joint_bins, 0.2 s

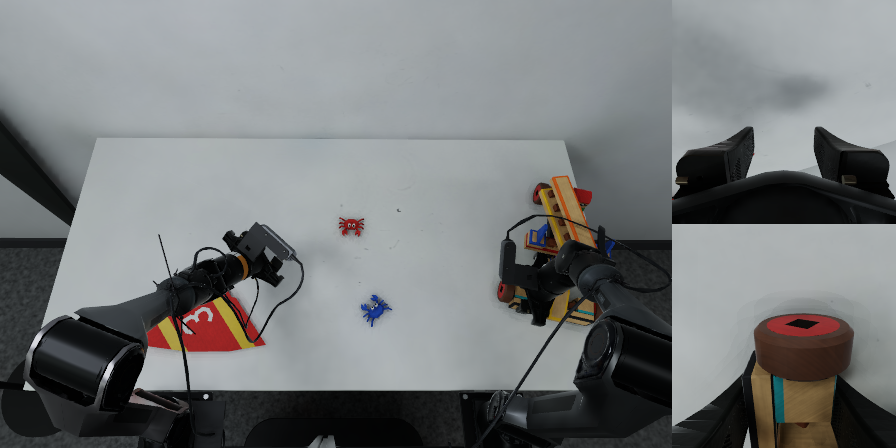R joints -22 93 -43 2 42 -100, 232 -385 28, 0 2 -100, 97 -23 0, 47. L joints -20 91 -32 48 -12 -28, 325 145 54, 56 -34 -75, 64 75 14, 52. Camera -4 14 884, 42 -1 -91, 1 -100 1

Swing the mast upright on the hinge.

139 122 134 127 129 150 84 128 128 128 128 128 128 134
